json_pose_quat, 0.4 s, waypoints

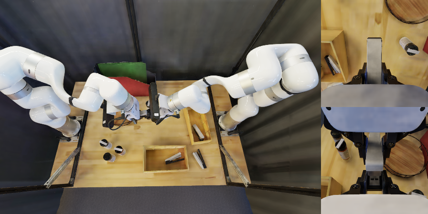R -29 -3 279, -1 71 -70, 100 7 6, 23. L -32 43 285, 6 -20 -98, 100 6 5, 22. Camera -328 -60 1002, 43 -1 -90, -4 -100 0
{"right": {"position": [-0.029, -0.003, 0.279], "rotation": [0.263, -0.622, -0.681, -0.281], "gripper": 0.023}, "left": {"position": [-0.032, 0.043, 0.285], "rotation": [0.091, 0.682, 0.724, -0.054], "gripper": 0.022}}

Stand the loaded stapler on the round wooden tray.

{"right": {"position": [-0.029, -0.003, 0.280], "rotation": [0.264, -0.622, -0.681, -0.283], "gripper": 0.060}, "left": {"position": [-0.032, 0.044, 0.284], "rotation": [0.092, 0.683, 0.723, -0.055], "gripper": 0.000}}
